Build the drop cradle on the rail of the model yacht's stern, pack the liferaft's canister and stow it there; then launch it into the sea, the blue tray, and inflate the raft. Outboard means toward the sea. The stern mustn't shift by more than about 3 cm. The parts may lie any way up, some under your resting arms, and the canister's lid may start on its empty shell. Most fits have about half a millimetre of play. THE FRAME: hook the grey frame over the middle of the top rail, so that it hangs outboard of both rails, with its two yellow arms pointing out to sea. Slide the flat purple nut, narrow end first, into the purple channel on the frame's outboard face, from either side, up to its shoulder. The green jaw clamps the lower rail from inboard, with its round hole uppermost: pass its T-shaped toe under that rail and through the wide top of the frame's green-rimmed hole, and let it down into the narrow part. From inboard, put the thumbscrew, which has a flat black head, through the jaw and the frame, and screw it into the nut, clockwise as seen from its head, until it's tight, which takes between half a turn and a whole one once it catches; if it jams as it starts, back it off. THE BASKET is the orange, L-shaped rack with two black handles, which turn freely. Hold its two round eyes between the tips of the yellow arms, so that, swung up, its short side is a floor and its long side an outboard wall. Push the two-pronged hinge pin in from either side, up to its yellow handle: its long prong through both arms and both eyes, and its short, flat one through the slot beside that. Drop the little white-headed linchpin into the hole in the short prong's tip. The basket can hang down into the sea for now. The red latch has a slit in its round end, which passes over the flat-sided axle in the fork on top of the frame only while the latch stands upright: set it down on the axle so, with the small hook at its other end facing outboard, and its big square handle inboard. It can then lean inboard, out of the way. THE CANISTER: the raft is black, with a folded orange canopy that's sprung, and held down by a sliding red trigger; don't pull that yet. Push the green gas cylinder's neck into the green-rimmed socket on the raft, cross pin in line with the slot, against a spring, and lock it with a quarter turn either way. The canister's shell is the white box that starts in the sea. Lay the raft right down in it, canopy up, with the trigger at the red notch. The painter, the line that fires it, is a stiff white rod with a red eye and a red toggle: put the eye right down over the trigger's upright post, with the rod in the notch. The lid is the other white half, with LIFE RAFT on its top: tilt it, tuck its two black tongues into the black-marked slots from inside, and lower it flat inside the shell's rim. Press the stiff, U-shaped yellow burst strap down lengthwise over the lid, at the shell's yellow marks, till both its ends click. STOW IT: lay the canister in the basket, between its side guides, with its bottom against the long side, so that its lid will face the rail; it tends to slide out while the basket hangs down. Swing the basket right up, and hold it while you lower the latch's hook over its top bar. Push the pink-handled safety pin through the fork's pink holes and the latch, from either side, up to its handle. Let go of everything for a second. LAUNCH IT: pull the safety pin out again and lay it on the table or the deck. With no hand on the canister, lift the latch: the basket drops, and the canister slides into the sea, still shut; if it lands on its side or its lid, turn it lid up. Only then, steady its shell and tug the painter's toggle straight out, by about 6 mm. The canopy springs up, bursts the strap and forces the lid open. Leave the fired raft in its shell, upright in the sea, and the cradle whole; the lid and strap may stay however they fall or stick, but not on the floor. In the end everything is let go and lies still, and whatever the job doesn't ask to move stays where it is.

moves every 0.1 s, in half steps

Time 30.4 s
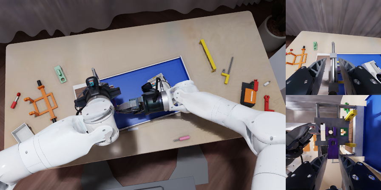C572 R475715303402507483507600500029e586663272 L459700323479571567595501530032e405649241

R483498493499498508490
R484500496499500506490
R484500496499500506490 Le497474506
R484498496499498506490 Le497472506
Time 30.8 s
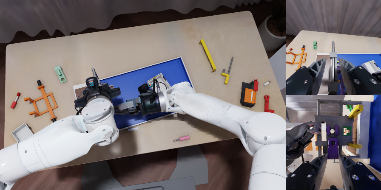C572 R472715302402502483502600500029e584665272 L459700323479571567595500530032e405647241

R486498496499498506490
R492498499
R496502497
hold
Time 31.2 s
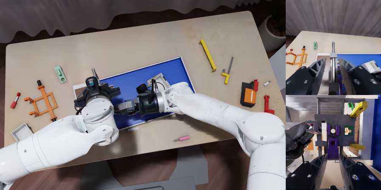C572 R471714302402500482500600499029e582666272 L459700323479571567595501530032e405646241

hold
hold
hold
L499510510
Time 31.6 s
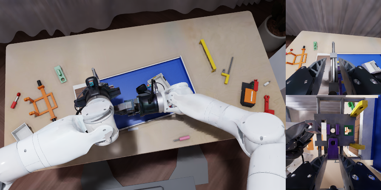C572 R471714301402500482500600499029e582666272 L459700323479571567595501530032e404645241

L496516516
L493520517
L496518512
L497514510
